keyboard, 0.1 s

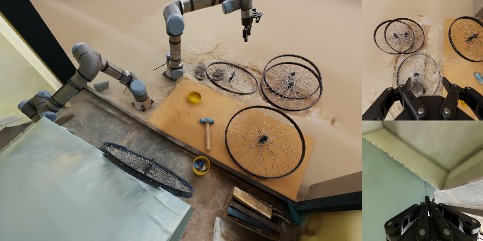R -771 1047 470, 68 53 -51, 18 55 82, 1. L 513 813 1212, 31 94 -15, -44 0 -90, 87. Camera 1251, 0 86 51, 100 0 0

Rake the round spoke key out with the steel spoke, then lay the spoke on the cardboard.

R> d7 w13 x1
